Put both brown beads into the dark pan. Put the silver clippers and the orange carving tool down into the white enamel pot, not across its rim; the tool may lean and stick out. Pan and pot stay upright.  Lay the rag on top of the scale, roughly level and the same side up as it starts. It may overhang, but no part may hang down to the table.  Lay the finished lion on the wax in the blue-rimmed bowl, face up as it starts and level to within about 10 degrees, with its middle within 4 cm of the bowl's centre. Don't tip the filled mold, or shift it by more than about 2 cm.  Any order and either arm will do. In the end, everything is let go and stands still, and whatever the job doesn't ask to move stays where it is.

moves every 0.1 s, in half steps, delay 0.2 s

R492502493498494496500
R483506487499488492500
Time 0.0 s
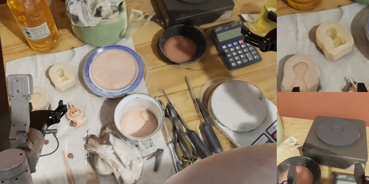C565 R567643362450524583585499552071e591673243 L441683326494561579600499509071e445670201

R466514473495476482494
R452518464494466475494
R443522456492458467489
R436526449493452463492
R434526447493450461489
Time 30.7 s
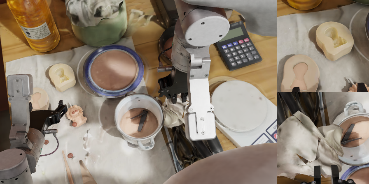C565 R524651318501600495401500484013e596561297 L441683326494561579600499509071e445670201

R577516540502498500490
R575522538500498502490
R574526535498498502490
R574528535498498500490
R574528535
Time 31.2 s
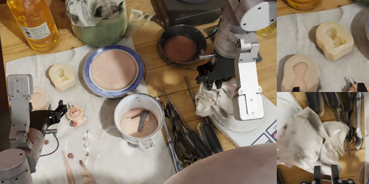C565 R542655326501600495402500481012e608564293 L441683326494561579600499509071e445670201

R570530535500498502490
R570532533
R553542522
R535552513e524548506
R524552496e522546504
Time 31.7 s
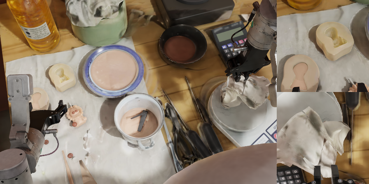C565 R561662336501600496403500478012e619573291 L441683326494561579600499509071e445670201

R521548487
R519540481
R521534482
R521532484
R519532485
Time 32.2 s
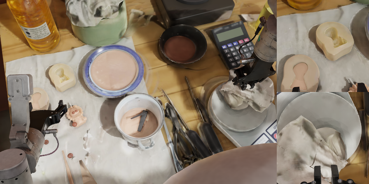C565 R567673335501600495402500478012e624582290 L441683326494561579600499509071e445670201

R517534487e517532493
R515534487e517534493
R513532487
R511526489
R507516492
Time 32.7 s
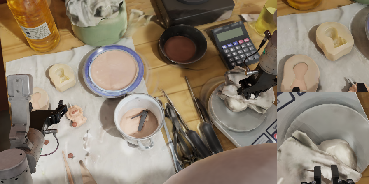C565 R571680333501600496402500478012e628587288 L441683326494561579600499509071e445670201

R502508496
hold
hold
hold
hold
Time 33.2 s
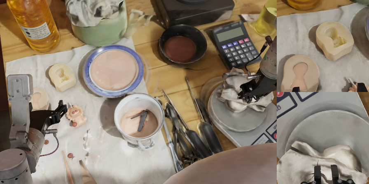C565 R573683331501600495402500478012e629589287 L441683326494561579600499509071e445670201

hold
hold
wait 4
R500488498
R502474498
R500462494
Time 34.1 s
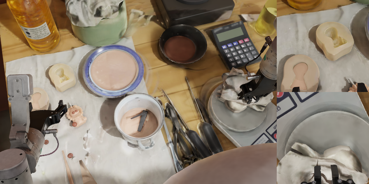C565 R573683331501600495402500479012e629589287 L441683326494561579600499509071e445670201

R501458492
R497462484
R494466475
R492474473
R492480477
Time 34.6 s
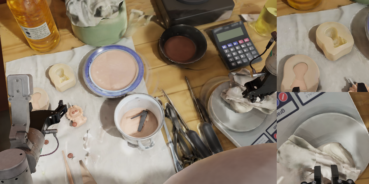C565 R573676329501600494402500479012e631587284 L441683326494561579600499509071e445670201

R495488488
R498494496
hold
hold
hold
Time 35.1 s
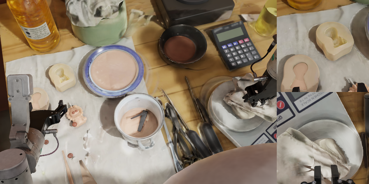C565 R571672324501600495402500479012e633587282 L441683326494561579600499509071e445670201

R493496491
R483494483
R476498476
R474502474
R485516487
R498528500
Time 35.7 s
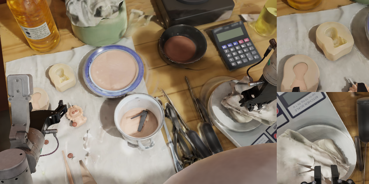C565 R568672321501600495402500479012e632587282 L441683326494561579600499509071e445670201

R513528513
R522522522
R526520526
R526522524
R526524522
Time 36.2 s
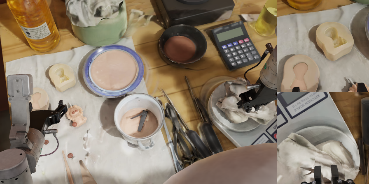C565 R570677323501600495402500478012e632588283 L441683326494561579600499509071e445670201

R524524522
R521520520
R519518517
R511510511
R504504502
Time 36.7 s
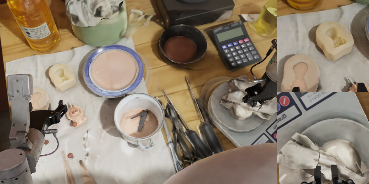C565 R575682329500600495402499479012e632590284 L441683326494561579600499509071e445670201

hold
hold
hold
hold
hold
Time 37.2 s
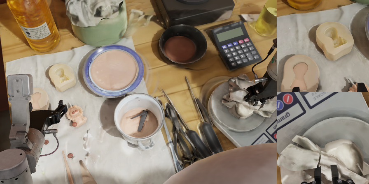C565 R576683329501600495402499479012e632590284 L441683326494561579600499509071e445670201

hold
hold
R501500490
R499500482
R498500476
R498502474
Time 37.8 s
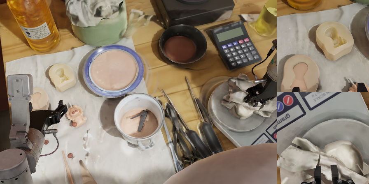C565 R576683328501600495402500478012e632590284 L441683326494561579600499509071e445670201

R499502484498500500522
R500500494498500500522
R500500498500500500518
R502500500500500500505
hold
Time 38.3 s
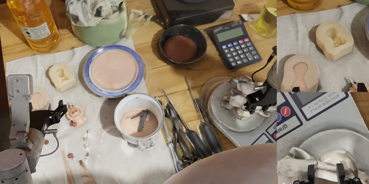C565 R576683325501600495402500478027e634591282 L441683326494561579600499509071e445670201

hold
hold
R500490500500500500507
R500480500500500500507
R500460502502500500518
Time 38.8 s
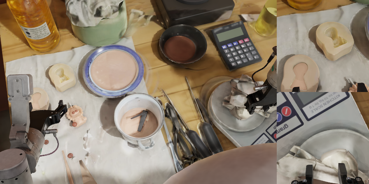C565 R576683325501600494402500478032e634591282 L441683326494561579600499509071e445670201

R498446502502500500514
R498436504502500500516
R498432504502498500510
R498446506502498500508
R500464506
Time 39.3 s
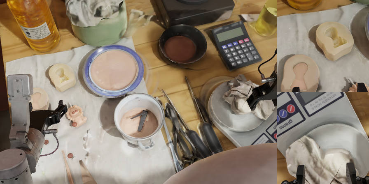C565 R576672324501600494402500478054e635589280 L441683326494561579600499509071e445670201

R500484504
R500492506
R500498502
hold
hold
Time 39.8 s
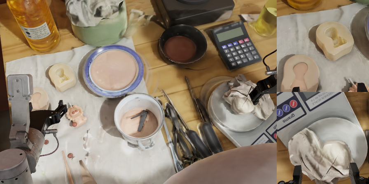C565 R576666325501600494402500478059e634586279 L441683326494561579600499509071e446671201

R499496510 L510500495498498500500
R499492520 L521500491494494500500
R495486538 L549500482488488497494
R494482550 L570498475486482497494e532512526
R494480556 L584494474484482497490
R494480558 L582498470480480499493
R494482558 L572496475484486499494
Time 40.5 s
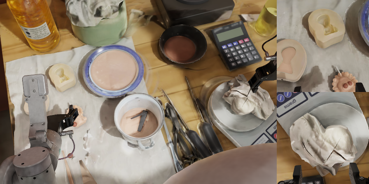C565 R575663333501600494402500478059e631582283 L449683322486568572598499520065e453673205

R494482556 L559494482490492499500e546508527
R495486542e468472522 L531494494
R496490530e473474514 L508496501
R501492518
R499496508
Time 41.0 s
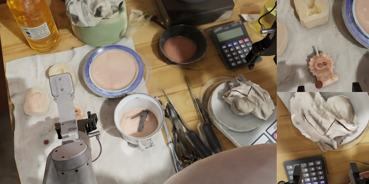C565 R574659345501600494402499478059e623577289 L461683317481574564596500528059e460675210

hold
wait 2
L498506504500494500500
L496514506500490500500
L493534514498480500500
L488548521498472500500
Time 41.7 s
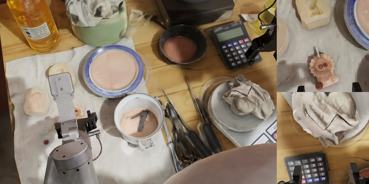C565 R574658346501600494403500478059e621576290 L460683318479574564595500531059e460675211

L488556531498480500500
L483558537500488500500
L479550535
L482544531
L486530523
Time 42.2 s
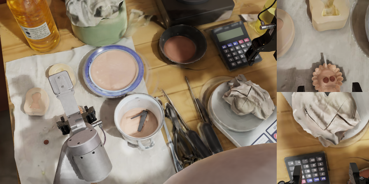C565 R574658346501600494403500478059e621576290 L457695325469574560589499546059e460675214

L489522515
L493512508500500500470
L496506502498500500470e508500501
L498502500500500500479e510502499
L500502500500500500489
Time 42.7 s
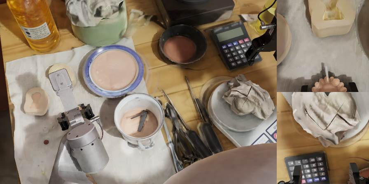C565 R574658346501600494403500478059e621576290 L455701329469574560588500547050e457674217

L498504498500500500489
L498502500500500500489
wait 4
L500488498
L500474498
L504436504
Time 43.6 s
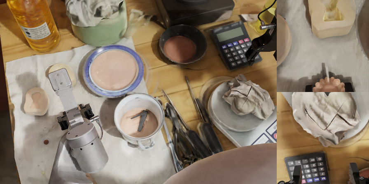C565 R574658346501600494403500478059e621576290 L454701329469574559589500546040e459675217

L505406508502502500490
L525412538504520498490
L544438559502534498490
L558466578502548500490
L572484591502556500490e386462578
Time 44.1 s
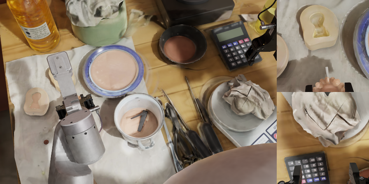C565 R574658346501600494403500478059e621576290 L457687331473575561591501540040e464675223

L564492591502558504490
L561490593502558504490
L550496578502548504490
L537500567504538504490e417410572
L519522539502522504490e441434542
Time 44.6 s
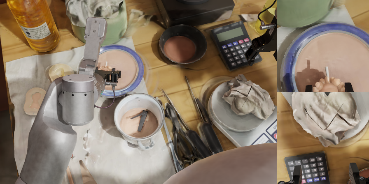C565 R574658346501600494403500478059e621576290 L477684354510575566599498488040e441663243

L495536520502508506490
L500536504
L500526500
L500512500500500500519e490488503
L500506498498500500519e490488505
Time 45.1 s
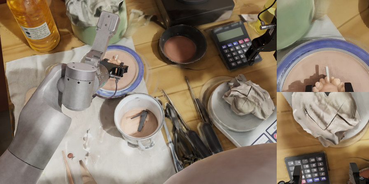C565 R574658346501600494403500478059e621576290 L481690361518574565597500474040e430652251

L496498502500500502515
hold
hold
hold
hold
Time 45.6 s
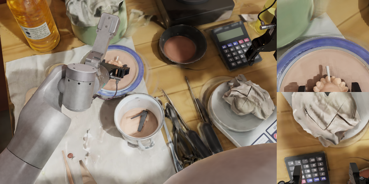C565 R574658346501600494403500478059e621576290 L481691361518574565597499474057e429651252

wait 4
L498488494
L497474486
L487446465498504502500
L478428448494506504500e459474485
L451440430483514511492e439452486
L426460416475522518492
L408480409468526522485
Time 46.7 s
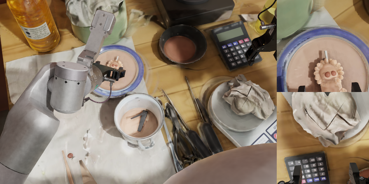C565 R574658346501600494403500478059e621576290 L478681352519578560595500470056e423645249

L400488409466530526489e401298487
L392492410464530529484e435292487
L390490408464528529489
L396502416466526528487
L409516421468524524492
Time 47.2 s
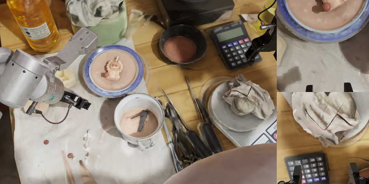C565 R574658346501600494403500478059e621576290 L461679329517594531585502447038e404612247

L431538435473518518493
L448554448479514513500e511462511
L468550466485510507500e513470515
L477534480492506505500
L492514493
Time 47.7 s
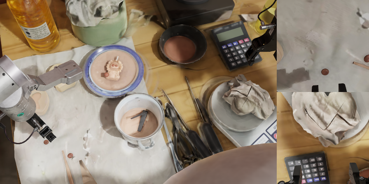C565 R574658346501600494403500478059e621576290 L440687310502600502572500430024e403591246

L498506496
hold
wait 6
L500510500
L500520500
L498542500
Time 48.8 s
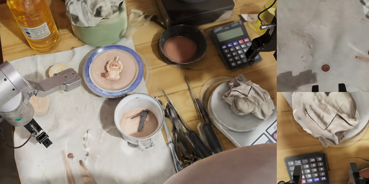C565 R574658346501600494403500478059e621576290 L438690308501600500570500429024e404590247

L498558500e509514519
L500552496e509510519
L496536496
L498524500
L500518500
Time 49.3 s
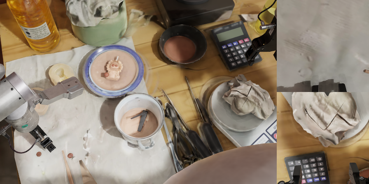C565 R574658346501600494403500478059e621576290 L438701308501600500570500429024e406593250

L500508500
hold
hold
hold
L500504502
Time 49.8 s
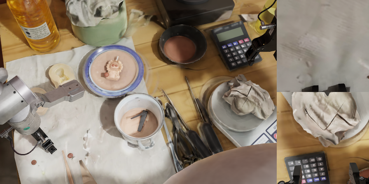C565 R574658346501600494403500478059e621576290 L438704308500600500570500429024e406594251

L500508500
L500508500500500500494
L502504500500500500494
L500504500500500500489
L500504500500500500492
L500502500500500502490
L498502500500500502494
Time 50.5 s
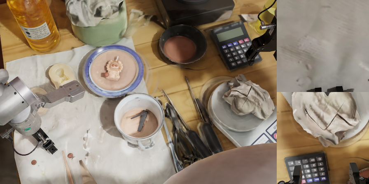C565 R574658346501600494403500478059e621576290 L438705308501600500570499429015e406595251

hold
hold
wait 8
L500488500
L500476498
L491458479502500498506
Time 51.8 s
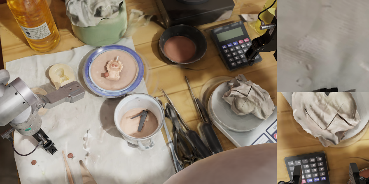C565 R574658346501600494403500478059e621576290 L438705308500600500570500429005e406595251

L481448461502500498506
L474448446500500500514
L474452444500500500511
L481464457500500500510
L486474471500500500505
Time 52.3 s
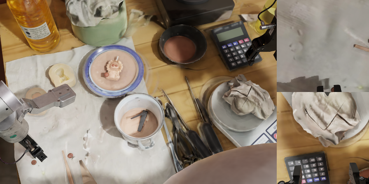C565 R574658346501600494403500478059e621576290 L434695300500600500570500429015e402590241

L495488486
L498496496
hold
hold
L500510498
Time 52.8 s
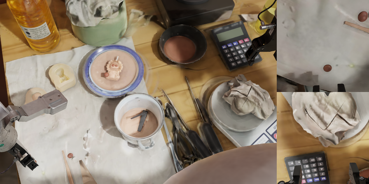C565 R574658346501600494403500478059e621576290 L431691295500600500570500429022e400588234

L502522498
L502546496
L504560498
L504554496
L502540498e498530506
L500526500e498524502
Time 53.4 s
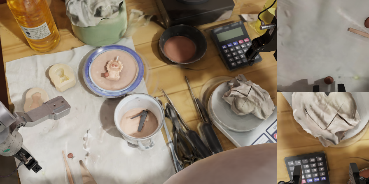C565 R574658346501600494403500478059e621576290 L432699295500600500570500429022e400591237

L502520496
L500510500500500498496
L502506500
L500504500500500500490
L500504500500500500492
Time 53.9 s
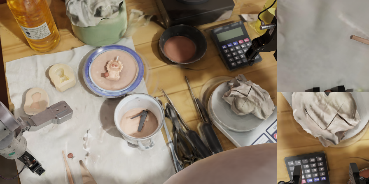C565 R574658346501600494403500478059e621576290 L432705295501600500570499429021e400595238

L500502500500500500490
L500502500500498500493
hold
hold
hold
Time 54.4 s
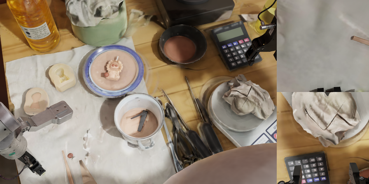C565 R574658346501600494403500478059e621576290 L432705295501600500570499429012e400595238

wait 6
L500490500
L500478500
L506452504506500496490
L511434511511500493490
L519408519515498489490
L524388528519496485490
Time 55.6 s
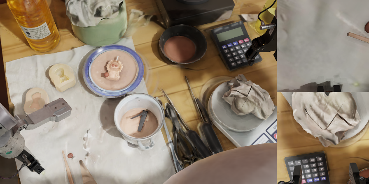C565 R574658346501600494403500478059e621576290 L433699295502600502571500429012e399594235

L547398548521496484490
L567418565523496482490
L583456576521498484490
L590486581519498485490
L594500581515498487490
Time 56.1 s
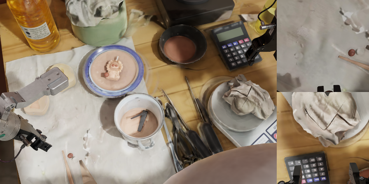C565 R574658346501600494403500478059e621576290 L444678306516597519573501432012e398590229

L596500581515498485490
L596502581517500485490
L594502581517498485490
L596502579515498485490
L596500581515498485490
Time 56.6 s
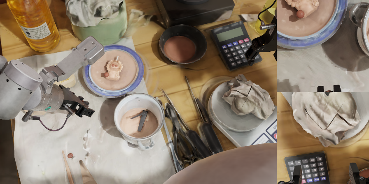C565 R574658346501600494403500478059e621576290 L468677328528590534575502434012e403594246

L596500581515498485490
L596500581517498485490e546550561
L596502581517498485490e550558558
L598504579515498485490
L598502579515498485490
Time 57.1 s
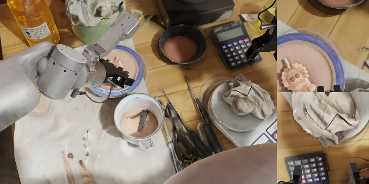C565 R574658346501600494403500478059e621576290 L491677349538579548577502437012e414602263

L598500581515498485490
L593506579515498487490
L591508577515498487490e581556540
L582528564511498489490e582558532
L572546553505498490490
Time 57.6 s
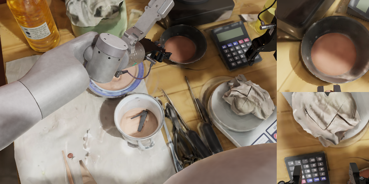C565 R574658346501600494403500478059e621576290 L515677370545566560579501438012e432613276

L557560542
L548568536
L536566529
L532560524
L521542520e560530496
